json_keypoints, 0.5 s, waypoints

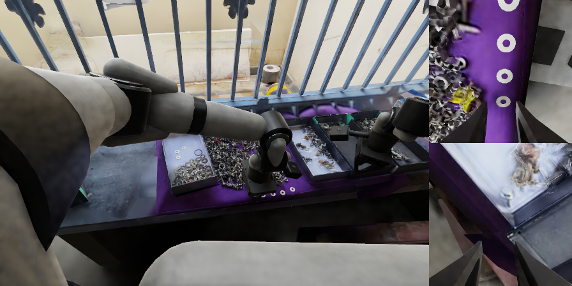R 434 -343 74, 1 0 -100, 89 -46 1, 32. L 377 -47 20, 1 1 -100, -98 -18 -1, 28. Base. Camera 62 61 549, 69 1 -72, 2 -100 1
{"right": {"points": [432.9, -342.4, 193.8, 411.1, -331.0, 73.5, 457.0, -354.7, 74.1]}, "left": {"points": [375.8, -47.7, 139.9, 353.2, -51.3, 19.7, 400.4, -42.8, 20.2]}, "base": [0.0, 0.0, 0.000]}

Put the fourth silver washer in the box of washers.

{"right": {"points": [431.6, -341.6, 193.5, 412.0, -330.6, 72.9, 457.1, -354.4, 74.2]}, "left": {"points": [375.5, -47.7, 133.9, 352.9, -51.3, 13.6, 400.6, -42.8, 14.2]}}
